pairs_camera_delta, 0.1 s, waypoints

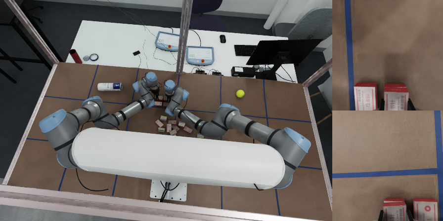R 28 -109 1748, 0 28 96, -14 95 -27, 39. L -75 -119 1757, 12 45 89, 9 -89 44, 38. Camera 1573, 1 -43 -90

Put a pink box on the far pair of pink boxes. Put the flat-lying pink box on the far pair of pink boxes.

R: position x=-1 y=+1 z=+2 rotation rx=-0.1 ry=-0.2 rz=-0.2 grip=+11 | L: position x=+3 y=+2 z=+2 rotation rx=+0.0 ry=+0.0 rz=+0.1 grip=+9
